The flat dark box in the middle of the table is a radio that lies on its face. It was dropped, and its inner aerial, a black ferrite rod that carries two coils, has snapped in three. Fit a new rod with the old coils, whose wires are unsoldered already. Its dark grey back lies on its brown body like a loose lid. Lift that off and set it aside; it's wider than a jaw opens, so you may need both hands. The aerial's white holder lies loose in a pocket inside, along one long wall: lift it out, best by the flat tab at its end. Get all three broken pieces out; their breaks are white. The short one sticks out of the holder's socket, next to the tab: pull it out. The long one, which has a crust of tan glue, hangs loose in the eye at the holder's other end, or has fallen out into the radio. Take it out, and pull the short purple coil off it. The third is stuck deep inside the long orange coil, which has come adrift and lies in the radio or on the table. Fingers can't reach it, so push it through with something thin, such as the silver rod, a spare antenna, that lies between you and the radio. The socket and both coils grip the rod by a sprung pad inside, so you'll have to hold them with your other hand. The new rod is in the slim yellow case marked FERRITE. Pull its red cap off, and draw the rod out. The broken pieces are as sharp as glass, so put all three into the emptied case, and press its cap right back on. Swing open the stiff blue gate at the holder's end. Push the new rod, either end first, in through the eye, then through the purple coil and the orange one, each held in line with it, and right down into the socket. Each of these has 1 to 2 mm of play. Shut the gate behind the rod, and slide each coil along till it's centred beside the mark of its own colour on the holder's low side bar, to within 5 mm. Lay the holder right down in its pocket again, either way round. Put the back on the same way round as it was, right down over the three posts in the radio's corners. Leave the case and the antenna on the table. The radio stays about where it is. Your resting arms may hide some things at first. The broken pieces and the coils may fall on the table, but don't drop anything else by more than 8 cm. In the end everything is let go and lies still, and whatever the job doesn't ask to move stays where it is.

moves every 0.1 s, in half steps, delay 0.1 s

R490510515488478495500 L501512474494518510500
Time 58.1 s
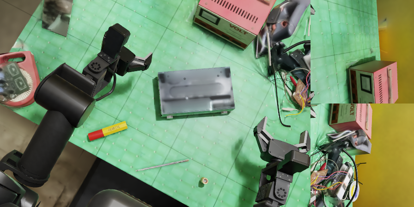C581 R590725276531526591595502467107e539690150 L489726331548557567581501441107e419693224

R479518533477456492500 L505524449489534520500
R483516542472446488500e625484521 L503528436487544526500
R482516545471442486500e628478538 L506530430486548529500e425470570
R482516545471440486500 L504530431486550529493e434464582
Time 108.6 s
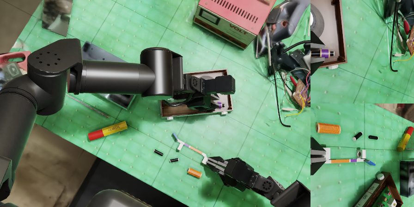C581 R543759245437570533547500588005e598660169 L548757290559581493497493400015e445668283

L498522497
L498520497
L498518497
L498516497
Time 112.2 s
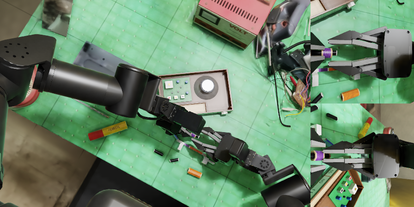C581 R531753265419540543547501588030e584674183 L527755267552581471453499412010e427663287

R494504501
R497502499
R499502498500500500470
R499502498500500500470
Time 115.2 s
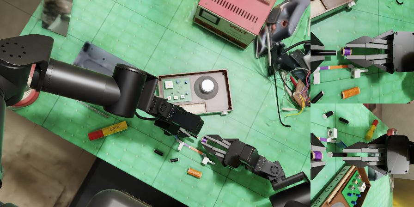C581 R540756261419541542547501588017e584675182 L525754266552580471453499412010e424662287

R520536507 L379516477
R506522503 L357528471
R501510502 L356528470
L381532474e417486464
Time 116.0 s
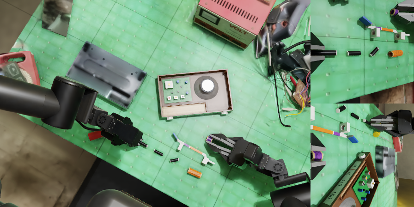C581 R543762262420543542547501588017e577679188 L487763260552581472453500412010e397657280

L499506494
R500500500500500500514 L497504495500500500514
R500500500500500500514 L497504495500500500513
R500500500500500500512 L497502495500500500510
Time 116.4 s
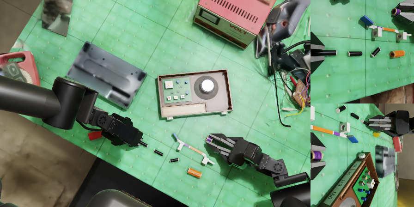C581 R543762262420543542547501588022e577679188 L487764260552580472453500412016e397658280

L500502496
hold
hold
hold
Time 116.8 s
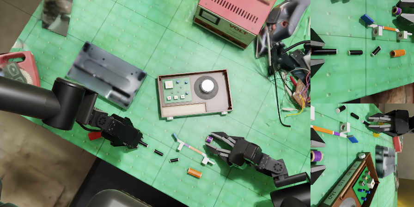C581 R543762262420543542547501588030e578678187 L487764259552580472453500412021e397657279

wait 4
R500476500 L491476501
R500454500 L485454502
R503456473499500494500 L460456511500476500507
R500468447496500489500 L442468515501454502507
R496484417492498486506 L413488508499444505513
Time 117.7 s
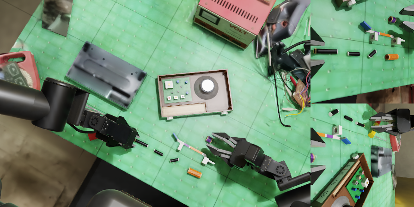C581 R543755259422545543548500588030e588672179 L482757260556580479464501407025e390652278

R496490405491498484506 L405496504498442504510
R493496396490498483508 L396502504498440504510
R492496394490498483505 L395502502498440504506
R492496397488498484505 L401504499497446506500
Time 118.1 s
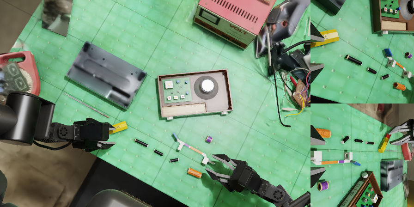C581 R542753241427556539547499588038e597660165 L465755264559580504507501400037e378644270

R493496396487500482500 L408504497497452506500
R492496398490500483500e512450436 L447502496499474503500
R492496398490500483500e507452440 L477504492498494501500
R495498438492500491500
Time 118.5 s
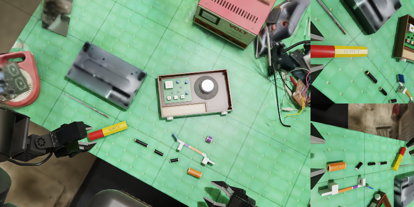C581 R541752221436568535547499588041e601650154 L451756263554582519533500405039e373640266

R497498479
hold
hold
hold
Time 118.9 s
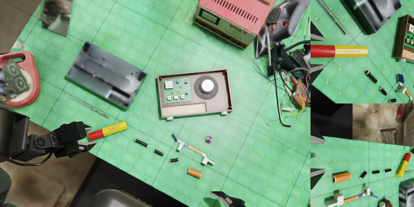C581 R540752216437570533547500588041e601647150 L451756263555582518533500405039e374641266

L507520505
L517538509
L523538508
L520532507
L513516502
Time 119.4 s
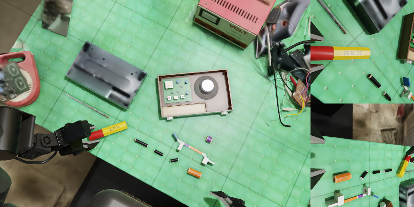C581 R540752216437570533547500588041e601647150 L453762265554582519533500405039e376645267

L507504500
L504500500500500500461
L504500500500500500461
L504498500500500500473
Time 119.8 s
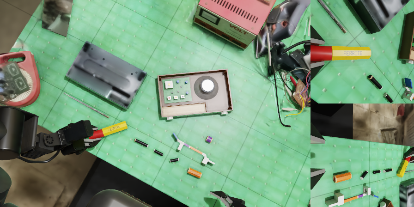C581 R540752216437571533547500588041e601647150 L454764265554582518533500405026e377647267

L504500500500500500476
L503500501500500500476
L503500501500500500476
hold
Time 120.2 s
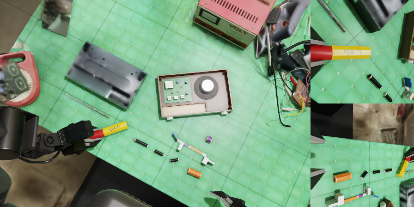C581 R540752216437571533547500588041e601647150 L454764265554582518533500405025e377647267

hold
L502480499
L503460498
L520464491500522500490
L537478481502544499490
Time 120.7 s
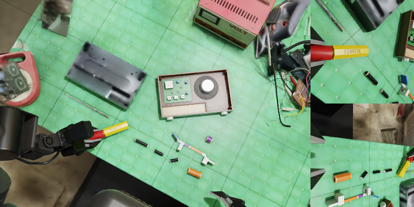C581 R540752216437571533547500588041e601647150 L455760263554583516529499404025e376645267

L555486475502556496490
L563492469501560497490
L567492468501562497490
L567492468501562497490
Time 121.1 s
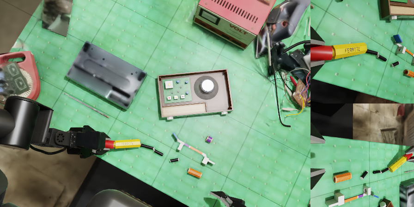C581 R540752216437571533547500588041e601647150 L464758256556583492488499401025e380646271

L571494464501554497490
L578496460501544497490
L591500453501524497490e557558511
L602502449501506497490e563568501
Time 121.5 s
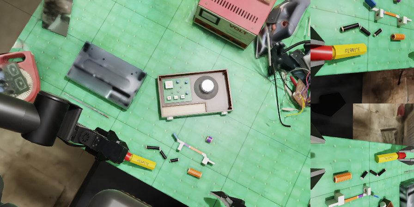C581 R540752216437571533547500588041e601647150 L479758249550583474454500411025e390653276

L606500435
L607500434
L608500438
L606502439
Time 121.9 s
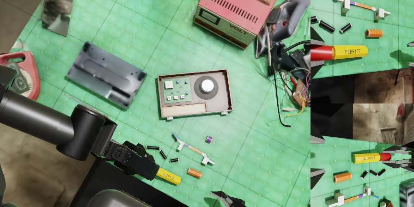C581 R540752216437571533547500588041e601647150 L499759238550583474454500411025e404667276

L582510451
L560516463e549542472
L529522481e526528476
L514522485
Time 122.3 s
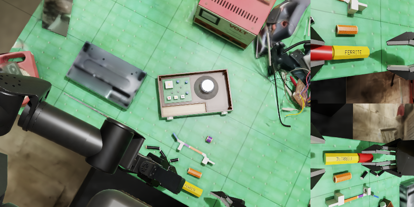C581 R540752216437571533547500588041e601647150 L514761231551582474453501412025e417676273

L505514493
L500504493
L499500494
L497500495
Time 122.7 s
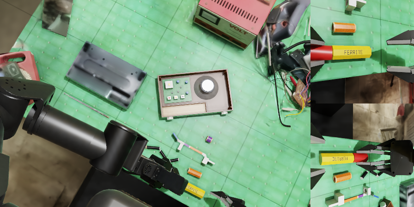C581 R540752216437571533547500588041e601647150 L515764230551582474453500412025e418678271

L498500497
L498500497
L498500497
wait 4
R480512514
R462524526500498500500
